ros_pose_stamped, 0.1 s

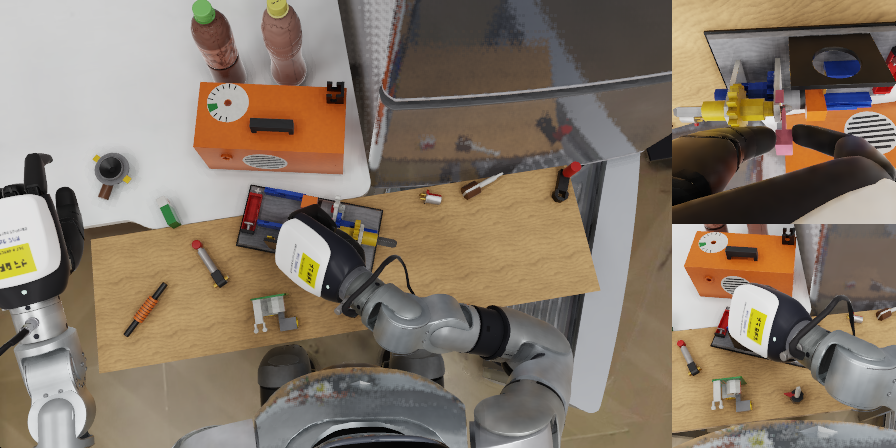R 272 31 119, 49 -13 -86, 29 96 1, 13, tips -19 107 184, -18 134 192, -18 100 111, -38 101 108, -57 106 101. L 321 355 289, 81 0 -59, 58 10 81, 35, tips 10 96 192, 12 148 197, 12 102 112, 31 108 109, 49 113 101. Camera 117 22 891, 21 -1 -98, -5 -100 0
right_pose: {position: {x: 0.2722, y: 0.0310, z: 0.1190}, orientation: {x: 0.141, y: 0.955, z: -0.032, w: 0.259}}
right_gripper: {position: 0.0134}
right_thumb: {thumb_x: -0.0189, thumb_y: 0.1069, thumb_z: 0.1843}
right_index: {index_x: -0.0179, index_y: 0.1339, index_z: 0.1920}
right_middle: {middle_x: -0.0182, middle_y: 0.1004, middle_z: 0.1106}
right_ring: {ring_x: -0.0376, ring_y: 0.1012, ring_z: 0.1075}
right_little: {little_x: -0.0567, little_y: 0.1056, little_z: 0.1012}
left_pose: {position: {x: 0.3208, y: 0.3555, z: 0.2887}, orientation: {x: 0.598, y: 0.660, z: 0.306, w: 0.335}}
left_gripper: {position: 0.0352}
left_thumb: {thumb_x: 0.0100, thumb_y: 0.0965, thumb_z: 0.1916}
left_index: {index_x: 0.0116, index_y: 0.1478, index_z: 0.1967}
left_middle: {middle_x: 0.0123, middle_y: 0.1023, middle_z: 0.1123}
left_ring: {ring_x: 0.0314, ring_y: 0.1080, ring_z: 0.1092}
left_little: {little_x: 0.0495, little_y: 0.1133, little_z: 0.1012}

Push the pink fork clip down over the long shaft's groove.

right_pose: {position: {x: 0.2722, y: 0.0298, z: 0.1172}, orientation: {x: 0.141, y: 0.954, z: -0.032, w: 0.261}}
right_gripper: {position: 0.0000}
right_thumb: {thumb_x: -0.0189, thumb_y: 0.1062, thumb_z: 0.1847}
right_index: {index_x: -0.0178, index_y: 0.1336, index_z: 0.1918}
right_middle: {middle_x: -0.0183, middle_y: 0.1003, middle_z: 0.1108}
right_ring: {ring_x: -0.0376, ring_y: 0.1013, ring_z: 0.1074}
right_little: {little_x: -0.0568, little_y: 0.1056, little_z: 0.1014}
left_pose: {position: {x: 0.3209, y: 0.3554, z: 0.2887}, orientation: {x: 0.598, y: 0.660, z: 0.306, w: 0.335}}
left_gripper: {position: 0.0396}
left_thumb: {thumb_x: 0.0100, thumb_y: 0.0970, thumb_z: 0.1914}
left_index: {index_x: 0.0116, index_y: 0.1472, index_z: 0.1965}
